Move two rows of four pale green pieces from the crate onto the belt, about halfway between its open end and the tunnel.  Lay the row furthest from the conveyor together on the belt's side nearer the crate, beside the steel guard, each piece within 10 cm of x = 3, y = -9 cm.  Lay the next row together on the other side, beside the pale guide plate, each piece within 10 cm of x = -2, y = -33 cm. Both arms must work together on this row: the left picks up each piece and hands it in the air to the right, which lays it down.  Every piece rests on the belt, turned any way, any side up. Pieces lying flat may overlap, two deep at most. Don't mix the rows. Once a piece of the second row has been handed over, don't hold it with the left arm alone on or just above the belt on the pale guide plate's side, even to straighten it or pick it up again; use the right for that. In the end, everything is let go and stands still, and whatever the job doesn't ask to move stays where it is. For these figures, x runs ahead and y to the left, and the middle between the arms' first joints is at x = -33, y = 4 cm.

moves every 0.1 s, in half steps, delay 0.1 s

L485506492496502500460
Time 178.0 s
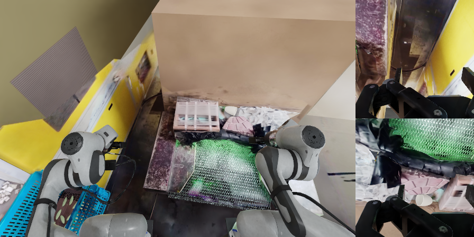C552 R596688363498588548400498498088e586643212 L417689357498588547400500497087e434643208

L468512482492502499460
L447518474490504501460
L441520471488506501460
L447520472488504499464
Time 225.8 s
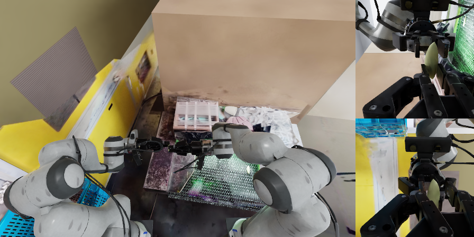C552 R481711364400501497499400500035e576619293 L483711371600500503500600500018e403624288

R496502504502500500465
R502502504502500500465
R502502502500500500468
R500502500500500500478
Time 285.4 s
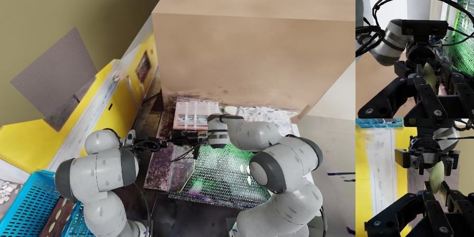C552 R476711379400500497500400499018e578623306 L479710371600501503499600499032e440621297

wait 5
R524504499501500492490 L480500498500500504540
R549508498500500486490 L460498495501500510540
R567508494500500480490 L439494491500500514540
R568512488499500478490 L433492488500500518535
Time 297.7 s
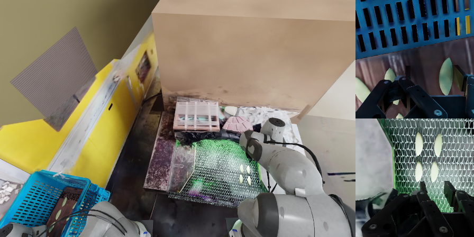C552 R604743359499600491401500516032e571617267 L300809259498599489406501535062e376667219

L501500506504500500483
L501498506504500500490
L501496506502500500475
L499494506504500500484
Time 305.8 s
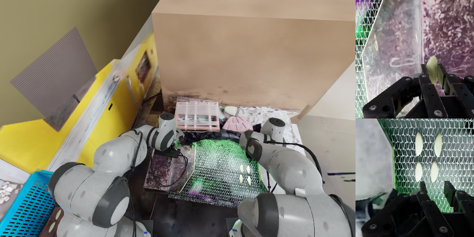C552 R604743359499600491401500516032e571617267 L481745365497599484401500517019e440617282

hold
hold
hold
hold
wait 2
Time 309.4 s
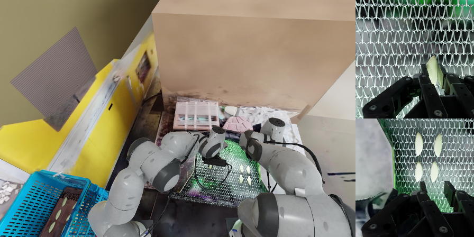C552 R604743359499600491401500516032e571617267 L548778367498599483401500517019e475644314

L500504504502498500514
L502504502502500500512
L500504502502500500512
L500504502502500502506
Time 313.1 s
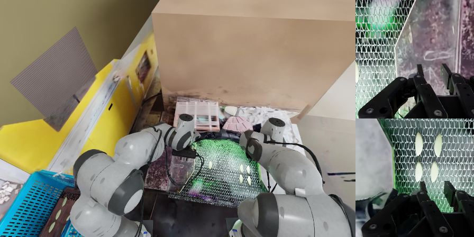C552 R604743359499600491401500516032e571617267 L503748366497599485401499516031e448620291

hold
hold
hold
L481494494500500498540
L463488488502500498540
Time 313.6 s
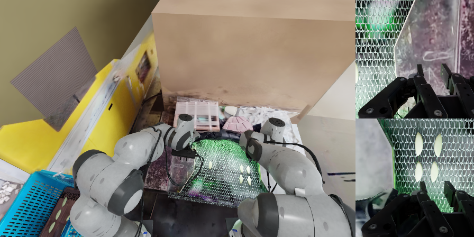C552 R604743359499600491401500516032e571617267 L502748366497599484401499517032e447620290

L444482483502500498540
L438482479502500498537
L440486481502500500528
L438486481504500500519
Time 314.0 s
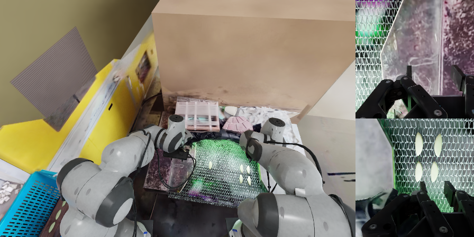C552 R604743359499600491401500516032e571617267 L491745363498599486401500516065e442617283

L438484483504502500510
L432482480
L432482480504500498500
L434482480
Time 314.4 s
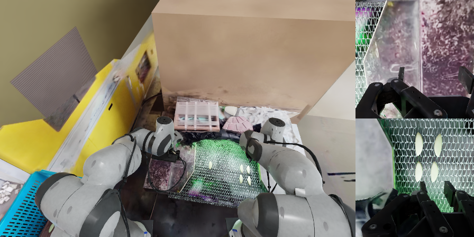C552 R604743359499600491401500516032e571617267 L478741359498599488401500517079e435616273

L434482480
L434482480502500500500
L434482480
L434484478504500500500
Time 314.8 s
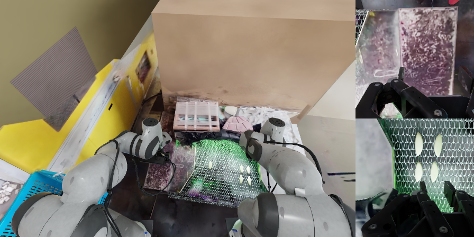C552 R604743359499600491401500516032e571617267 L464737355499599490401501516079e429616262

L434482480
L434482480504502500500
L434482480
L434484478
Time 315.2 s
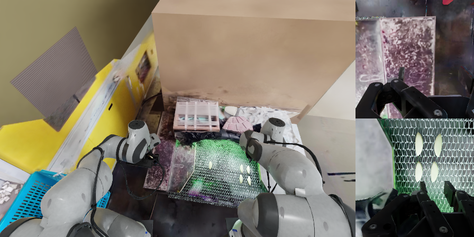C552 R604743359499600491401500516032e571617267 L450733351499600492401500517079e424618250

L434482478502500500500
L434482480
L432482478504500500500
L432484480
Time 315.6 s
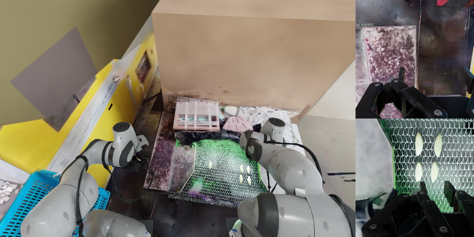C552 R604743359499600491401500516032e571617267 L436730347499600494401500516079e422622239

L434482480504500500500
L434482480
L434484478502500498500
L432484478502500498500
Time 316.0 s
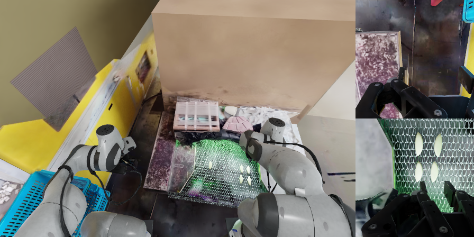C552 R604743359499600491401500516032e571617267 L423726343499600496401500516079e422626230

L432484478
L434484478502502500500
L434486478504502500500
L434486476
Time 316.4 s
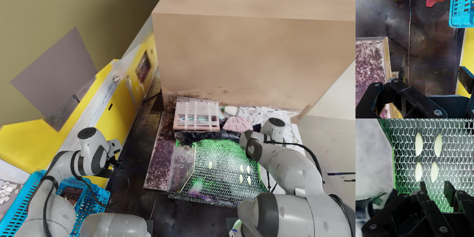C552 R604743359499600491401500516032e571617267 L409723338500600498401501517079e424630223

L435488474
L434488476502500498500
L432488476
L433490472
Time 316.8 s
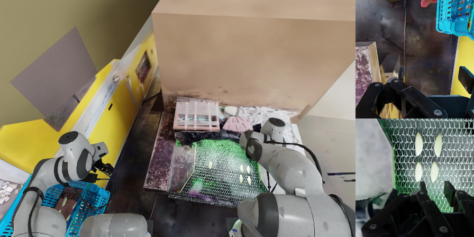C552 R604743359499600491401500516032e571617267 L395720333501600500401501517079e426633219

L435490474502500498500
L435492474
L433494470
L435496470500502498500
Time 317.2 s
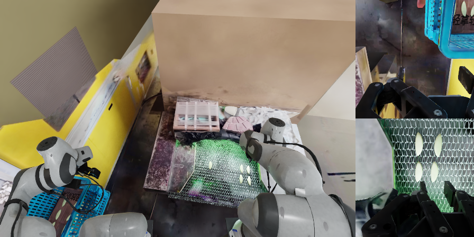C552 R604743359499600491401500516032e571617267 L381718328502600502401502517079e427634218

L435498472
L433498470502500498500
L435498470
L435506468502500498500
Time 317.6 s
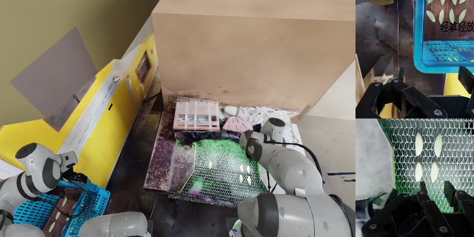C552 R604743359499600491401500516032e571617267 L368717322504600503402503517079e427634218

L435514468
L437516469
L441524469500500500500
L445532467
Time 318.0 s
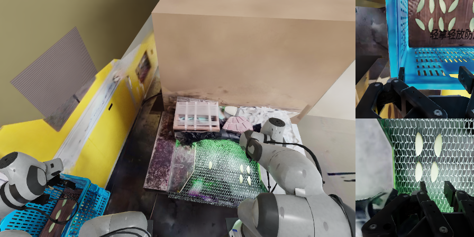C552 R604743359499600491401500516032e571617267 L355720315505600504402504517079e425633219

L447538468
L453542468
L457548469502502500500
L459554471
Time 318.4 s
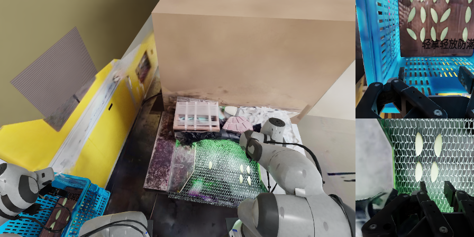C552 R604743359499600491401500516032e571617267 L346728307505600505402505517079e423631222

L461554471
L463554472500500504500
L463554474
L463554472
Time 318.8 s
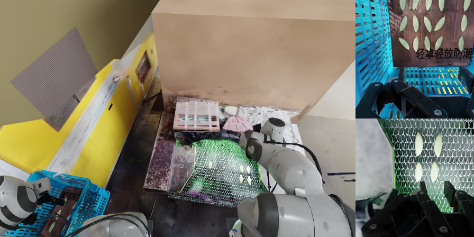C552 R604743359499600491401500516032e571617267 L338739301505600506402504518079e419630225

L461554471
L459552471
L459554471
L459554471500502504500
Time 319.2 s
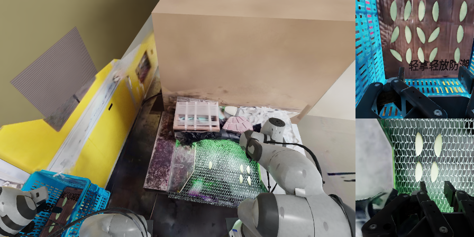C552 R604743359499600491401500516032e571617267 L331751295505600506402503518079e412629229

L459554471
L459554471
L455552471
L455552473
